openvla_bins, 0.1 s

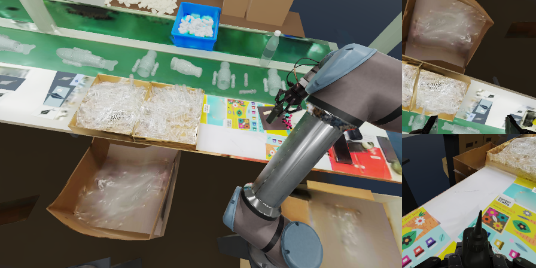R 353 -102 878, -65 67 36, -56 -74 37, 31. L -452 -45 355, -17 2 98, -98 14 -17, 87. Camera 757, 9 -50 -86

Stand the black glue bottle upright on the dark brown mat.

128 128 128 128 128 128 0 128 128 128 128 128 128 255
